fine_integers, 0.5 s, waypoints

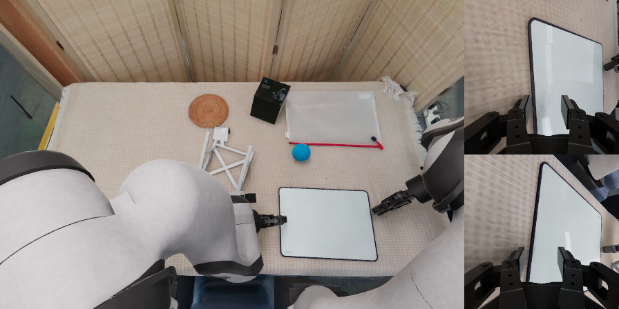R 296 -454 34, -39 66 -64, -11 66 75, 39. L 253 -131 37, 18 -74 -64, -5 -66 75, 37. Camera 134 -11 867, 37 3 -93, 4 -100 -2
29616,-45442,3430,3741,-25600,-11230,3903,25341,-13063,3683,22807,331,2390,3663

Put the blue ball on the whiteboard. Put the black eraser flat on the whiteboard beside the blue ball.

31109,-46910,4424,4533,-25729,-11491,4338,24407,-12088,4357,22668,36,2216,4160
